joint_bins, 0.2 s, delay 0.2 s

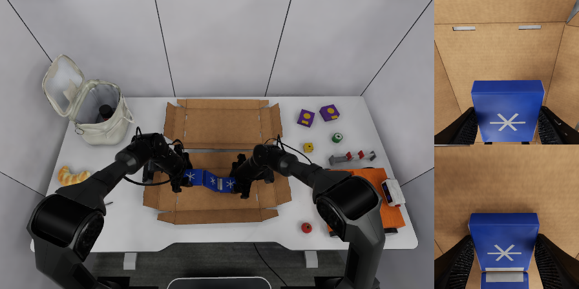R joints 30 120 -73 27 41 99, 323 -44 23, -1 35 -94, -100 -2 1, 52. L joints -22 105 -70 -24 51 -99, 322 104 92, 1 -35 -94, 100 3 0, 52. Camera 10 19 856, 49 -1 -87, -1 -100 0

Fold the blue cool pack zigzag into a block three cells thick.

132 130 125 127 128 132 102 125 128 126 129 129 124 102
